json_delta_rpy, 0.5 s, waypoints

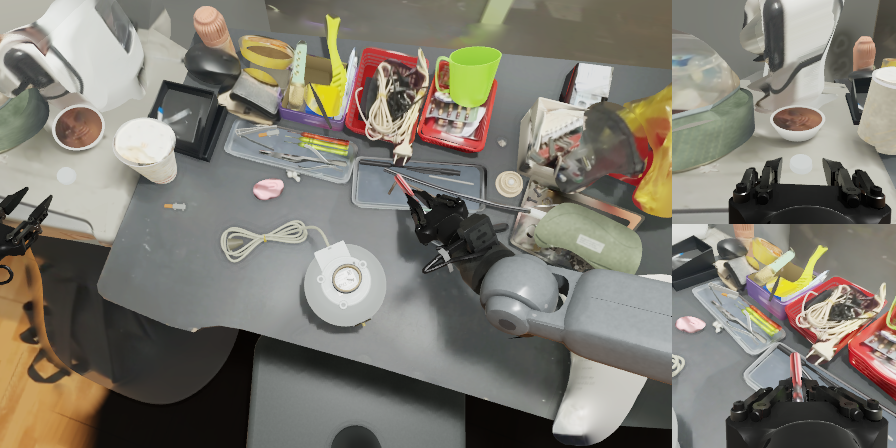R 509 -56 83, 62 39 -68, 59 -80 7, 13. L 477 604 67, 87 -23 -44, -26 -97 0, 47. Camera 230 60 1003, 23 1 -97, 5 -100 0

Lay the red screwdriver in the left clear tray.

{"right": {"position": {"x": 77.7, "y": 136.0, "z": -6.6}, "rotation": {"roll": -3.2, "pitch": -1.0, "yaw": 26.1}, "grip": 0.00}, "left": {"grip": 0.54}}
